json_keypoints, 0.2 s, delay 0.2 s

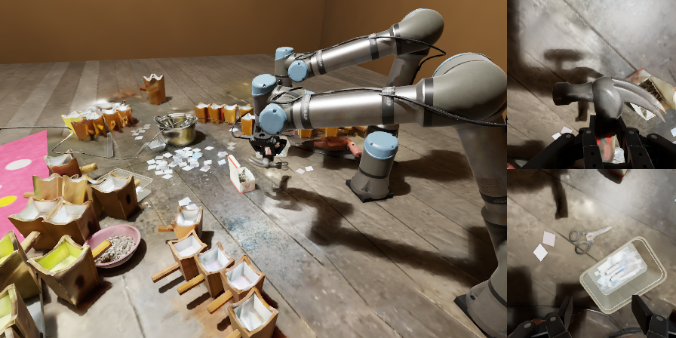R 275 -641 194, 0 0 -100, 76 -65 0, 77. L 423 -354 177, -13 -23 -96, 89 -46 -1, 28. Camera 686 498 681, -20 -82 -53, -97 23 0
{"right": {"points": [275.7, -641.1, 313.6, 238.5, -609.5, 193.7, 312.3, -672.8, 193.6]}, "left": {"points": [438.5, -326.6, 293.2, 444.5, -365.2, 177.2, 401.7, -343.0, 177.6]}}

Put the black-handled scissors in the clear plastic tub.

{"right": {"points": [295.8, -543.8, 263.2, 249.2, -529.5, 143.2, 342.4, -558.2, 143.2]}, "left": {"points": [507.1, -251.6, 340.7, 515.6, -283.4, 224.9, 495.6, -282.8, 224.9]}}
